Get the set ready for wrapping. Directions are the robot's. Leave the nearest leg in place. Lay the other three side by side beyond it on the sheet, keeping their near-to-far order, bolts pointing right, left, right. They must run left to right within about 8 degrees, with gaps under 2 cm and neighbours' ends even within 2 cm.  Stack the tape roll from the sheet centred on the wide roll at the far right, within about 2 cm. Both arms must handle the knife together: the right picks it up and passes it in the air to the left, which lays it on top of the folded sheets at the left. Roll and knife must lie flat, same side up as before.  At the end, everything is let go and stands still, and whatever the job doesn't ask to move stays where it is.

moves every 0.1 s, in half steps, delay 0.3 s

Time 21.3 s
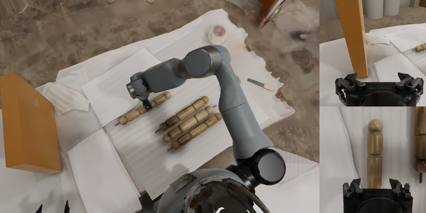C573 R477808348499600500554500416074e537666339 L387767229484557580599505516102e481741135

R499508502
R497516501
R497536498498500499496
R495548497
R499552497500500500494e497548505
R501550498e500548504
R500536496
R498522499
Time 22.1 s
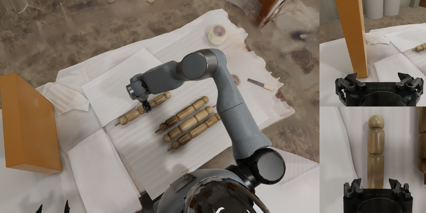C573 R476815349499600499553500415071e536672339 L387767229484557580599505516102e481741135

R496508500
R498504499
hold
hold
R498502499500500500462
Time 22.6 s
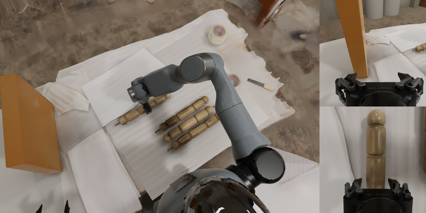C573 R476822348499600499553500415068e535678339 L387767229484557580599505516102e481741135

R498502499500500500462
R500500500500500500473
R500500500500500500483
R500500500500500500483
R500500500500500500483
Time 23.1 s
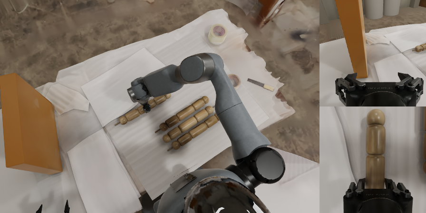C573 R476822348499600499553500415048e535678339 L387767229484557580599505516102e481741135

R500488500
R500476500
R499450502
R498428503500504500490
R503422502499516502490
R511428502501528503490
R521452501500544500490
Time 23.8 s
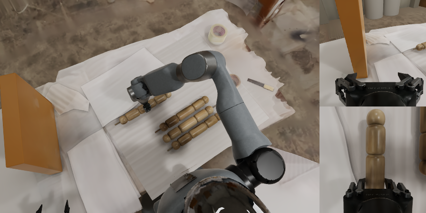C573 R477816348499600499553500415048e537674340 L387767229484557580599505516102e481741135

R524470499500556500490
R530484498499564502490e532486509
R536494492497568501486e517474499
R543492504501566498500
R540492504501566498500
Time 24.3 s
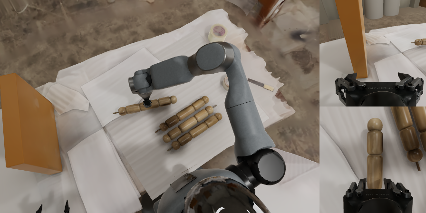C573 R482804348498600499509500400034e548667343 L387767229484557580599505516102e481741135

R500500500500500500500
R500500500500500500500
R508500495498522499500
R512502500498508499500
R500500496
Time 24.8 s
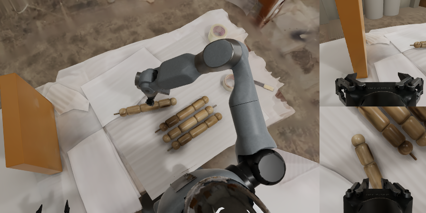C573 R487803349499600502477501403030e552665344 L387767229484557580599505516102e481741135

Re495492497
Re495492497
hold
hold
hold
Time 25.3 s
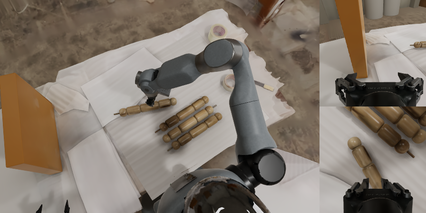C573 R488803349499600501471500404030e552665344 L387767229484557580599505516102e481741135

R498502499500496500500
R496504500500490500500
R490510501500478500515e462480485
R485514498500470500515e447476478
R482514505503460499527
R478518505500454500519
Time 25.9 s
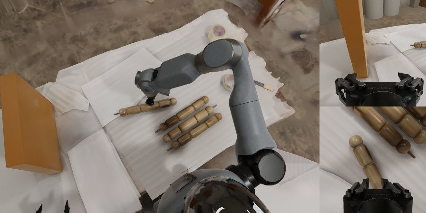C573 R487803349498600500477500403032e551665343 L387767229484557580599505516102e481741135

R480520501498458499523e454500483
R484518499498466499514e455498481
R491510504501476498512
R494506506503486499506
R497504501500492500500
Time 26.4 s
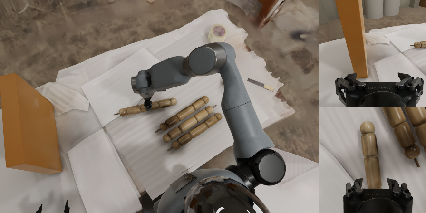C573 R482807348498600499513499401067e540663339 L387767229484557580599505516102e481741135

hold
hold
hold
hold
R501510498
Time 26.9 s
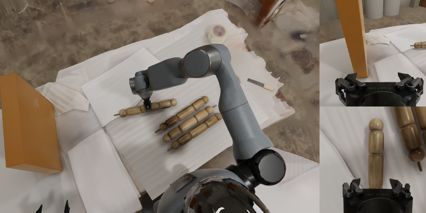C573 R480808349498600499523499403075e536663338 L387767229484557580599505516102e481741135

R500518496
R503534492500500500495
R501548491500498500495
R501552491500498500493
R500548496500500500495
R501534498
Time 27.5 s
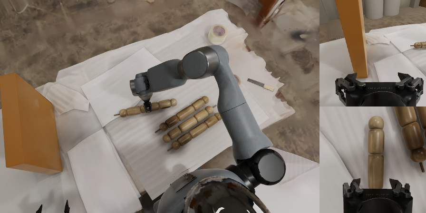C573 R480814348498600499523499403072e535667338 L387767229484557580599505516102e481741135

R502522501e506526506
R499510502e508516505
R498504499
hold
hold
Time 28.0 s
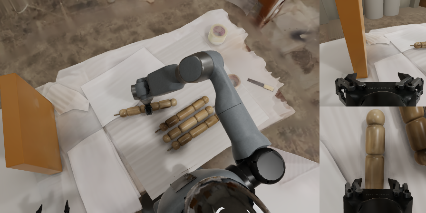C573 R481822347498600499524499403067e534674338 L387767229484557580599505516102e481741135

hold
R500500500500500500463
R500500500500500500463
R500500500500500500473
R501500498500500500483
R501500498500500500483
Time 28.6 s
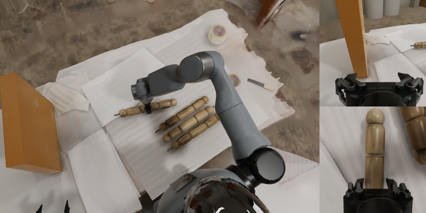C573 R480822347498600499524499403053e535674339 L387767229484557580599505516102e481741135

R500500500500500500483
R500488500
R500478500
R497450501
R496430502500502500490
R500424504502514501490
R507428504502526501490
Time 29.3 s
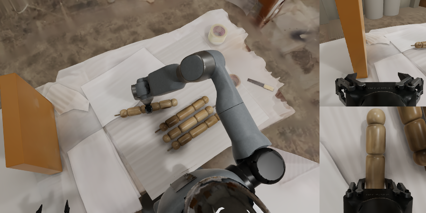C573 R481820347499600499524499403048e536672339 L387767229484557580599505516102e481741135

R518450502500542500490
R524468503501554503490
R532484502500562500490e523474501
R532488502500566500490e510470495
R533488512503564499490
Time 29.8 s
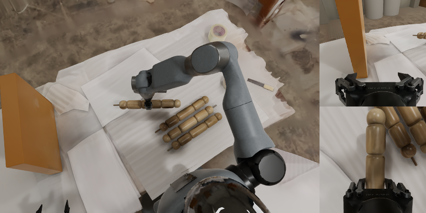C573 R484805348499600500498500400048e543662340 L387767229484557580599505516102e481741135

R538488508501566498490
R538490508501566498490
R536488507503566499490
R538490508503566499490
R536492507500566500490e546502510
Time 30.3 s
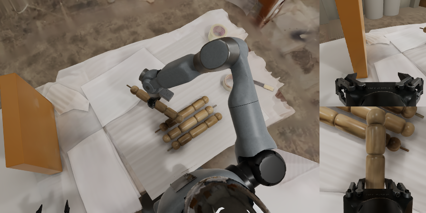C573 R492803347499600500439499421048e550658341 L387767229484557580599505516102e481741135

R536496507500568500490e549508512
R534498503500568500490
R533500497498566499490
R533502500500566500490
R534502503500566500490
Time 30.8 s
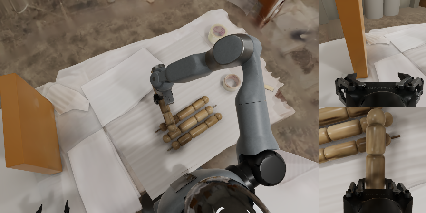C573 R501802349499600501404500473048e560658343 L387767229484557580599505516102e481741135

R536504499498566499490
R533504500500568500490
R533502500500568500490e561526506
R532504499499564502490e559528504
R530508498499562502490
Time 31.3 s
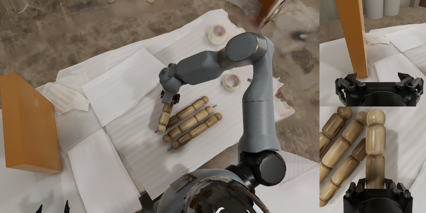C573 R510803349501600501406500535048e570661345 L387767229484557580599505516102e481741135

R523522498500548500490
R515534498500536500490
R509544496498522499490
R506548502500510500490e473516504
R500536504e465500503
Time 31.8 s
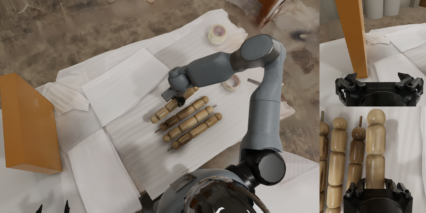C573 R517806350501600501438500578048e582667346 L387767229484557580599505516102e481741135

R504524505
R501510506
hold
hold
hold
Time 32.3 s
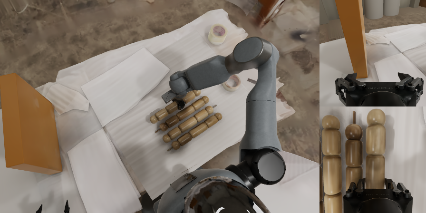C573 R518815349501600500444500583048e578672347 L387767229484557580599505516102e481741135

R501504503
R502508504
R504516505
R507524504e473498502
R505526503e467496500
R506522506
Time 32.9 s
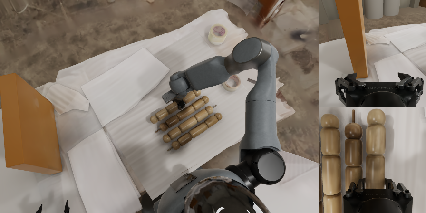C573 R519816350501600500444500583048e578672347 L387767229484557580599505516102e481741135

R500514507
R503510502
R502504501500500500514e479490499
R500502500500500500509e475486498
R501498506501498498506
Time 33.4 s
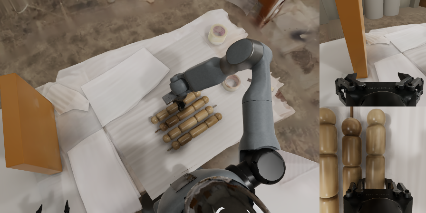C573 R519822350501600500444500583048e573673347 L387767229484557580599505516102e481741135

R502500504
hold
hold
hold
R502488501
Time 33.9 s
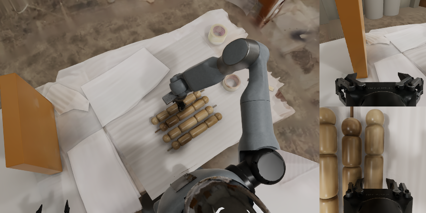C573 R519822350501600500443501582056e570671347 L387767229484557580599505516102e481741135

R500476500
R500452500
R503432499499502502500
R517426504498514506500e542436486
R533432507495524508500e560440481
R559454516494540513512
R571470522494552517512
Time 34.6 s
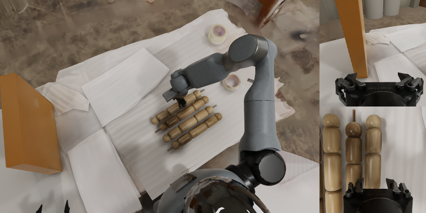C573 R520809351499600499447500585056e579664345 L387767229484557580599505516102e481741135

R589484521493560519517
R586488524496564521511
R589490524498566522516e647520433
R586488522499564523511e644528416
R586488524504564524515
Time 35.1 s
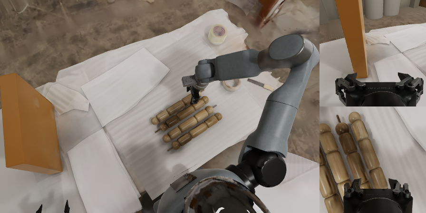C573 R536801357485599498485499599072e605660337 L387767229484557580599505516102e481741135

R585490523505564525510
R575496520508564524512e572500418
R568496527512570526508
R594506527516574520507e494426484
R604518524516570512500
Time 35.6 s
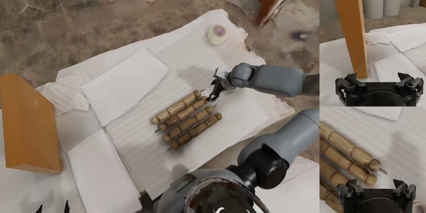C573 R559799365469594514541499591093e640670315 L387767229484557580599505516102e481741135

R583528511514562511500
R574528514517562511500
R572532510517562511500
R569530511518562509500
R560528510516556505500
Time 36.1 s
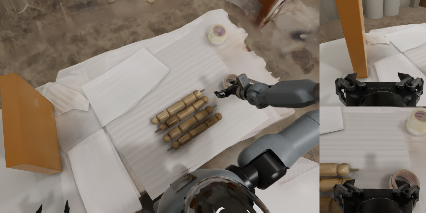C573 R580801374474583549587499550101e642663310 L387767229484557580599505516102e481741135

R550524508514548504500
R533516507511532502500
R521514504507520500500
R508504505504510500500
hold
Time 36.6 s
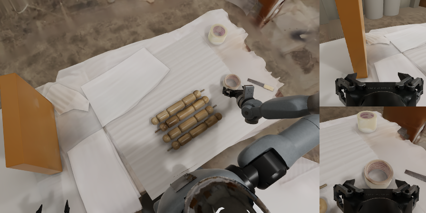C573 R597807378499573568600500502101e646677309 L387767229484557580599505516102e481741135

R498498503
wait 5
R501506510
R500514519
R500528533
R500538545
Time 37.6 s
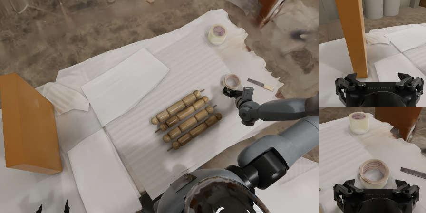C573 R599809379504571570600500495101e646683307 L387767229484557580599505516102e481741135

R503540547
R504538545
R505530534
R504520524
R501508513
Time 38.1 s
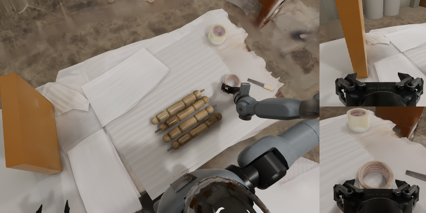C573 R599816388504572570600500495101e647693306 L387767229484557580599505516102e481741135

R500502504
hold
hold
hold
hold
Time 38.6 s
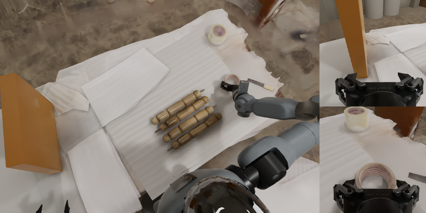C573 R599820392504571570600500495101e646699305 L387767229484557580599505516102e481741135

R500500500498500499474
R500500500498500499474
R502498501500500500481
R501500498500500500483
R501500498500500500483
R501502498500500500483
R501490498
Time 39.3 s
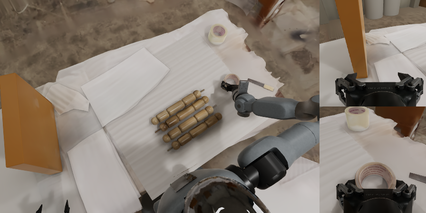C573 R599820392504572570600500495093e646698305 L387767229484557580599505516102e481741135

R501478498
R496454507
R491440513
R481434540
R473438561
R461446594
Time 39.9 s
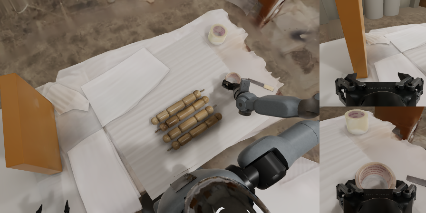C573 R599812393504572570600499494093e646695306 L387767229484557580599505516102e481741135

R460458614
R457464622
R458464625
R462470611e451598516
R468472598e448584522
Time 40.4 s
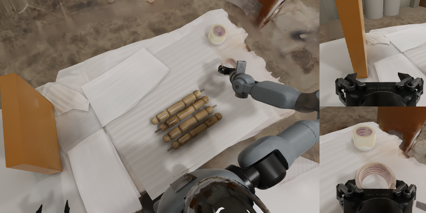C573 R591803411504573569600498496093e645698307 L387767229484557580599505516102e481741135

R480482568
R486484548
R495492523
R496498507
hold
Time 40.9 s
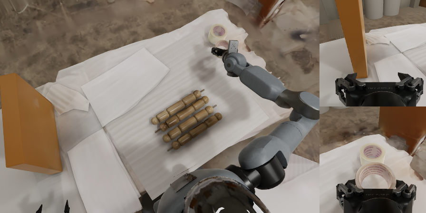C573 R584797434504572570600499495093e635717311 L387767229484557580599505516102e481741135

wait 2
R500502512
R499500523
R502500549
R502500568
R505500589
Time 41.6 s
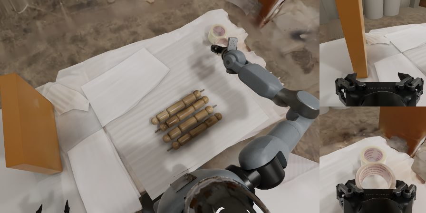C573 R583796437504572570600500495093e632719313 L387767229484557580599505516102e481741135

R506500599
R507502600
R510504596
R509510575
R510514554
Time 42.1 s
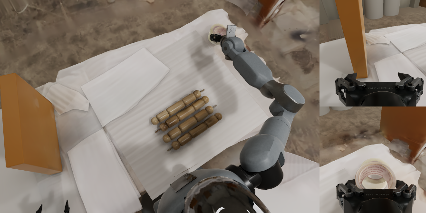C573 R583797459503571570600499496093e617724323 L387767229484557580599505516102e481741135

R509520530
R507520514
R505516503
R502510501
hold
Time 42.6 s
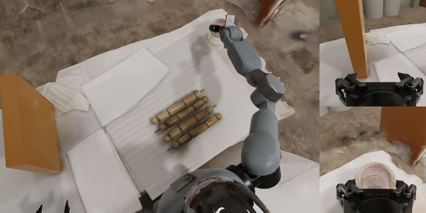C573 R584800471503571570600500495093e602723332 L387767229484557580599505516102e481741135

Re502490504
Re502490504
hold
hold
hold
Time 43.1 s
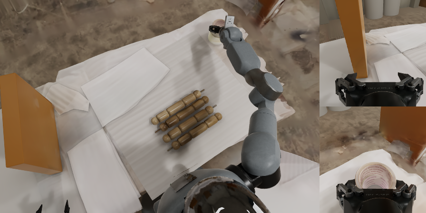C573 R584802471503572570600500495093e601723333 L387767229484557580599505516102e481741135

R501500498500500500514
R501500498500500500509
R499498497500500500507
R498498496
R496486483
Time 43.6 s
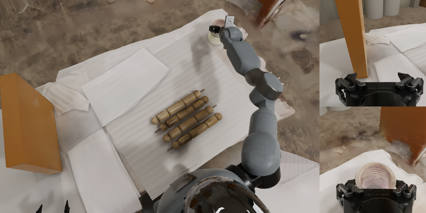C573 R584802471504571570600500495096e602723333 L387767229484557580599505516102e481741135

R498474470
R496456455
R492446442
R504454431496486500500e593456462
R517468425492478502500e597438460
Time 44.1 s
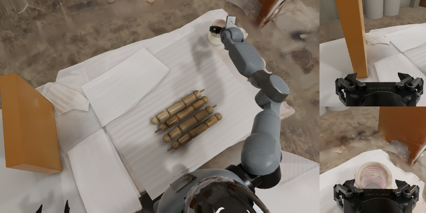C573 R585798467505572570600499494101e609721329 L387767229484557580599505516102e481741135

R556492417488470497493
R567514410482462495493
R586528406479460492488
R593530407479458492492
R596534405478458490489
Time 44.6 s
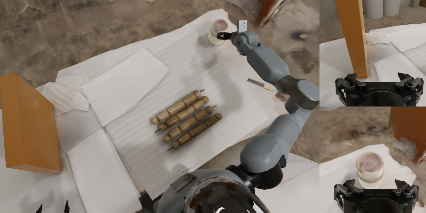C573 R590790449492576564599501512098e631710319 L387767229484557580599505516102e481741135

R601532408479460489493
R602530411481460488490
R600532410483460486493
R601532408484460485489
R599530409484460485492
